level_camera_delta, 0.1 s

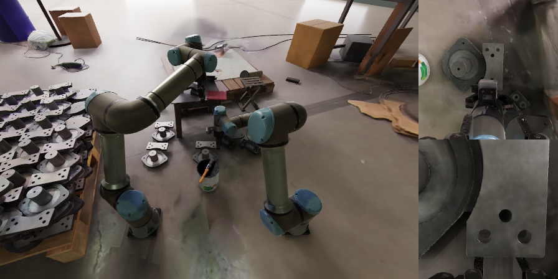R 67 924 853, -1 100 -1, 1 1 100, 30. L -34 553 884, 13 99 -10, 2 10 99, 42. Camera 954, 0 71 71, 100 0 0

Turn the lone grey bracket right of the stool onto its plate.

R503481501500499500499 L500500500500500500501
